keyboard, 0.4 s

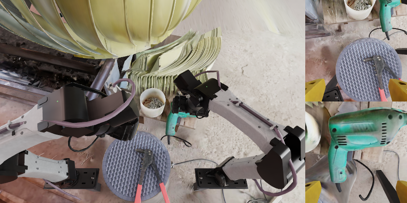R 163 679 350, 2 96 28, 99 1 -11, 85. L -90 523 225, 19 90 40, 93 -3 -37, 71. Camera 835, 2 87 50, 100 -2 0

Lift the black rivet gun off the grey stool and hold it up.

R> a14 f15 s14 l1 x1 L> d28 f36 s11 k6 q1 j3 x1
